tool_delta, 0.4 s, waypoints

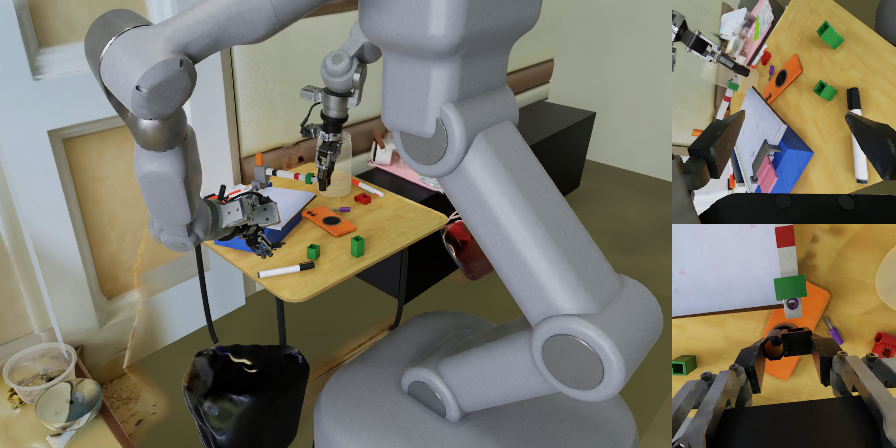R -31 590 1318, -14 99 6, 37 -1 93, 42. L -124 572 1053, 48 43 77, 23 78 -58, 88. Camera 713, 0 48 88, 100 0 0

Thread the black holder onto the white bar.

R508499501500500500458 L500499500500500500501
